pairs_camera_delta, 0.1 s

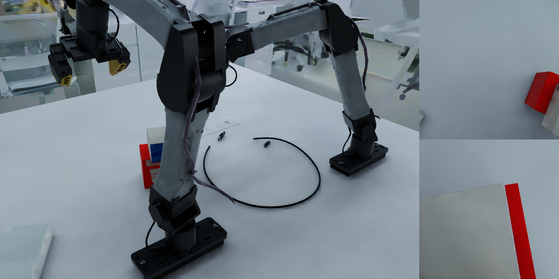R -92 -62 954, -64 74 19, -13 -35 93, 94. L -256 -138 794, -28 57 77, 79 -31 52, 94. Camera 589, 0 -88 -48

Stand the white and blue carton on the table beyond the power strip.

R: position x=-13 y=-3 z=-15 rotation rx=-0.5 ry=-3.7 rz=+0.7 | L: position x=+0 y=+0 z=+0
